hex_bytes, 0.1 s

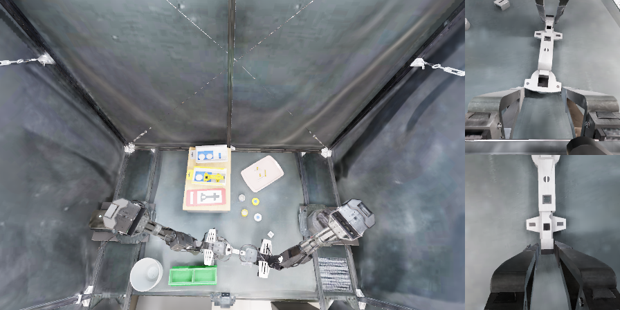R 128 1103 14, -46 88 11, 20 -2 98, 14. L -4 1117 42, 72 69 -8, -11 0 -99, 48. Camera 1135, 2 90 44, 100 -3 0

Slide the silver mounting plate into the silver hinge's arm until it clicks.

805800802800800800FFF800800800800800800EBB
